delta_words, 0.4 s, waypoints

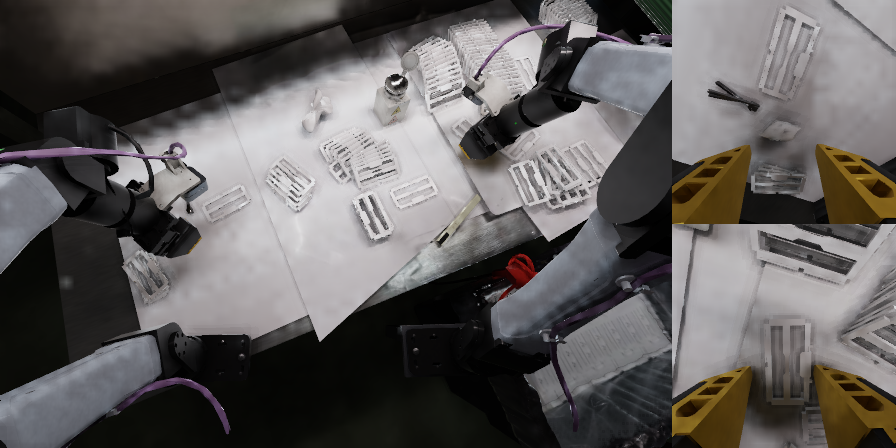R 284 545 348, -23 95 23, 75 2 66, 59. L -272 509 150, 11 99 8, 79 -3 -62, 60. Camera 573, 0 96 29, 100 0 0

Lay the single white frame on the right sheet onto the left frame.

R right 4 down 4 away 5 tipaway 1 close 1 L left 1 up 18 away 7 tipaway 2
